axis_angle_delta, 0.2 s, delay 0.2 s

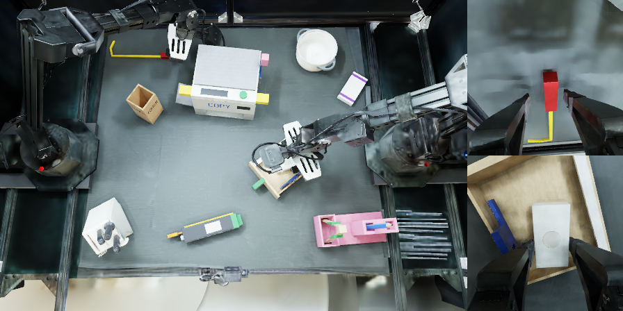R -24 -163 22, -6 19 -98, 95 31 0, 37. L 320 175 21, 2 29 -96, -100 3 -1, 37. Camera -236 -4 906, 25 0 -97, -1 -100 0

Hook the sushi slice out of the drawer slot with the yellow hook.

right position: -0.4 0.5 2.0; rotation: -1.00 -0.02 -0.06 0.2; gripper: 0.0
left position: -0.3 0.3 -0.7; rotation: 0.79 0.52 0.34 1.5; gripper: 3.8
